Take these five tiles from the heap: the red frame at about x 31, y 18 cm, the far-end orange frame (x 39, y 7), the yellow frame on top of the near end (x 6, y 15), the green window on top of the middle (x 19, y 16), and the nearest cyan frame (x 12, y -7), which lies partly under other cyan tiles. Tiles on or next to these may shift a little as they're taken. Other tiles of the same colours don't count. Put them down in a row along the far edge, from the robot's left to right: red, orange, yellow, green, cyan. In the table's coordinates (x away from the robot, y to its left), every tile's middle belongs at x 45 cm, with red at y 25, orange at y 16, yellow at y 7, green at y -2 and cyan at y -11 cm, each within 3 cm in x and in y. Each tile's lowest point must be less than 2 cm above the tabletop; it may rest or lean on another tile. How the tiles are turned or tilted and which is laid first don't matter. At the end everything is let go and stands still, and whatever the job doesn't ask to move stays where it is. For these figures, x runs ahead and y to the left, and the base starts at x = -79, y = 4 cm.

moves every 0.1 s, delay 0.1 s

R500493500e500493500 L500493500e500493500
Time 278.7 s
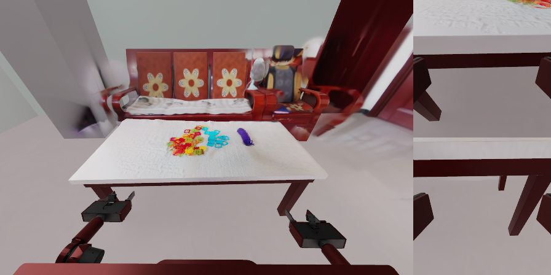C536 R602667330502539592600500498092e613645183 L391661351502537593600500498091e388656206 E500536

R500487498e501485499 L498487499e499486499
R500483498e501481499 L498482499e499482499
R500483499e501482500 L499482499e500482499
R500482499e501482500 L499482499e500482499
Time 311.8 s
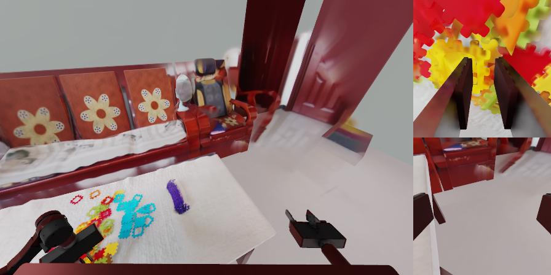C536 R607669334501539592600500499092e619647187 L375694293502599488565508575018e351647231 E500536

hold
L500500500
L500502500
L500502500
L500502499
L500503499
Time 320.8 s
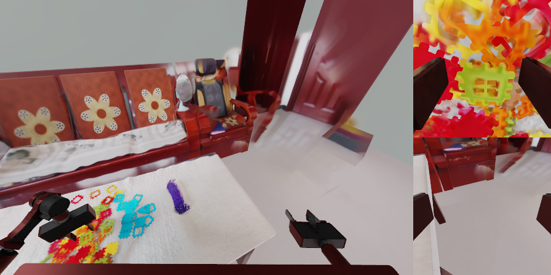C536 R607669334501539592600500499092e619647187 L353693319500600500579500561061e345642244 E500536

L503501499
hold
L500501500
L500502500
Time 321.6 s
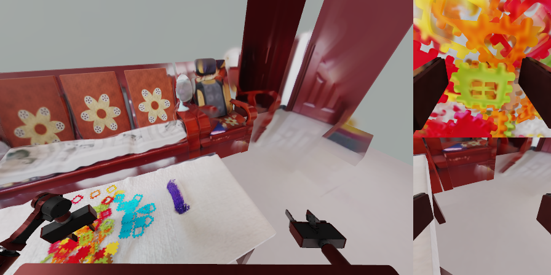C536 R607669334501539592600500499092e619647187 L354695319500600500579500561061e345643243 E500536

L500502500
L500503500
L500500500
L500500500
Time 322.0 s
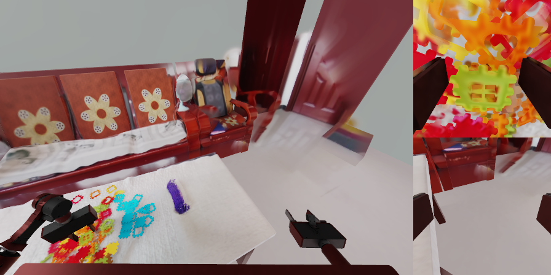C536 R607669334501539592600500499092e619647187 L354695319500600500579500561061e346643243 E500536

L500500499
L500498500
L501498500
hold
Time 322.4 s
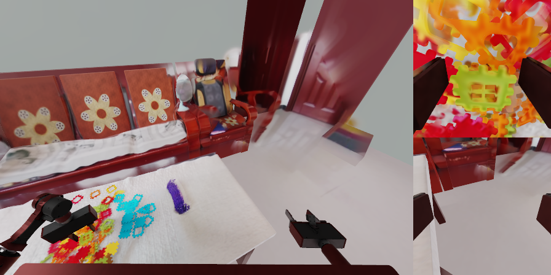C536 R607669334501539592600500499092e619647187 L354695319500600500579500561061e346643243 E500536

hold
hold
L500500499500500500460
L500500500500500500460
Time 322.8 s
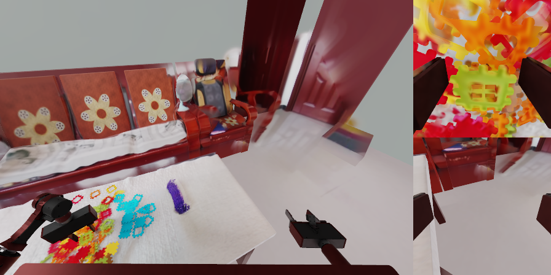C536 R607669334501539592600500499092e619647187 L354695319500600500579500561056e346643243 E500536

L500499500500500500460
L500499500500500500460
L500500500500500500460
L500493500
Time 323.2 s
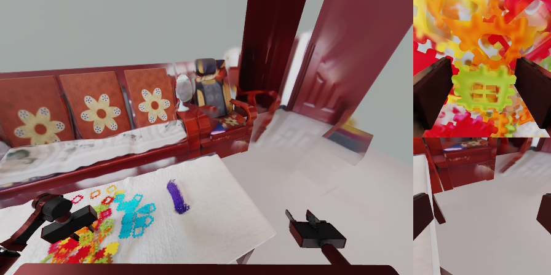C536 R607669334501539592600500499092e619647187 L354695319500600500579500561052e346643243 E500536

L500487500
L500478500
L500470501
L499481501
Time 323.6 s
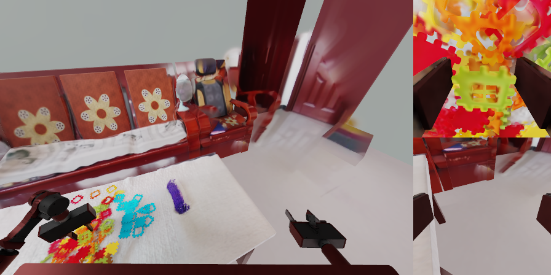C536 R607669334501539592600500499092e619647187 L355691318501600500579500561052e345642244 E500536

L499494501
hold
hold
L502496513
L504493526
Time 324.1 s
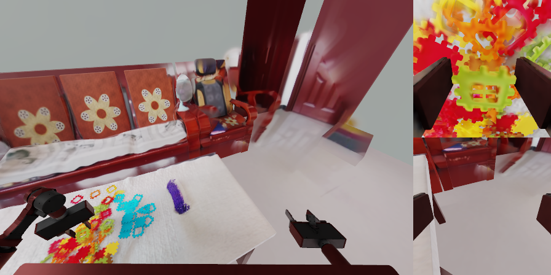C536 R607669334501539592600500499092e619647187 L355685320501600500579500561052e345641248 E500536

L507492543502500501490
L509492553503500501490
L510493556
L510495559502500501490
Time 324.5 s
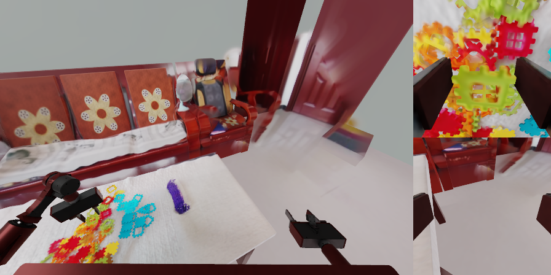C536 R607669334501539592600500499092e619647187 L357683337499600501579500561052e347639264 E500536

L510497558503500501490
L510498557503500501490
L509501557503500501490
L510502557
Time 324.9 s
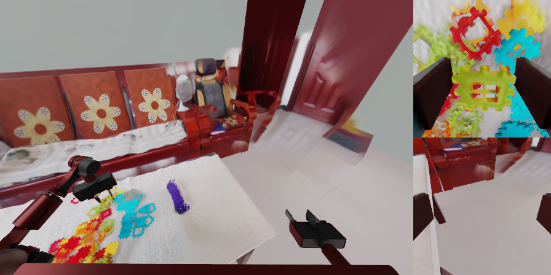C536 R607669333501539592600500499092e619647187 L361683362497600505579499561052e354633284 E500536

L510504555502500501490
L509507553
L508509545502500500490
L507512539502500500490
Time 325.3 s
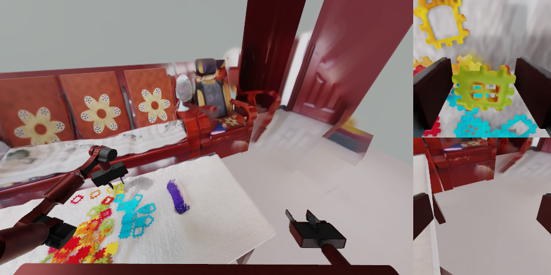C536 R607669333501539592600500499092e619647187 L364686385496600507579499561052e363625301 E500536

L505516527
L503518517
L502513510
L501510503
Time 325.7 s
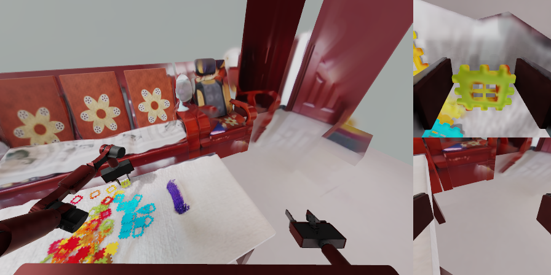C536 R607669333501539592600500499092e619647187 L366694395496600508579498561052e369620309 E500536

L501505501501500500514
L500501500501500501513
L500499500500500500506
hold
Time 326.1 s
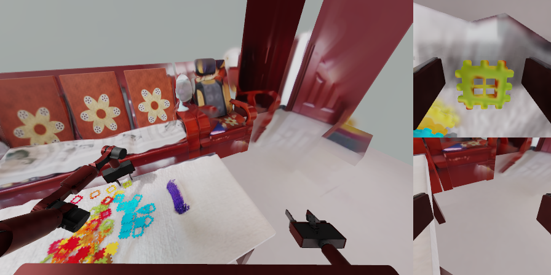C536 R607669333501539592600500499092e619647187 L366695396496599509579498561066e370620309 E500536

hold
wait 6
L501488499
L502477497
L511471483500507501500
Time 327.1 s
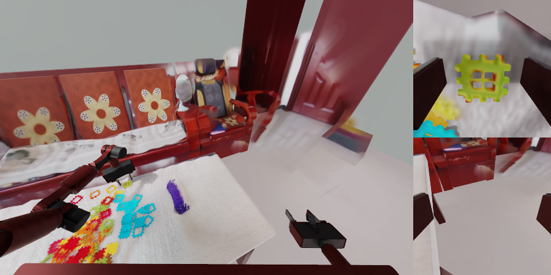C536 R607669333501539592600500499092e619647187 L368692395496600509579498561064e370621308 E500536

L521469468499514501500
L528480455498521501500
L531489451498525501500
L534495446498529501500
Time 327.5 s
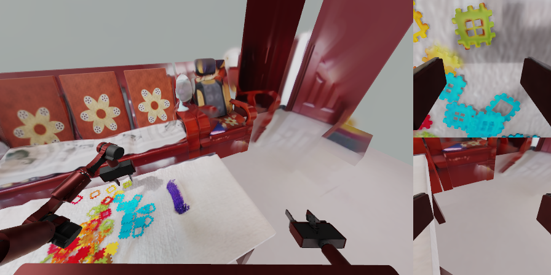C536 R607669333501539592600500499092e619647187 L378681381498600509592499540064e365627300 E500536

L534498447498531501500
L534501446497534501500
L534502447497535501500
L534502448498535501500
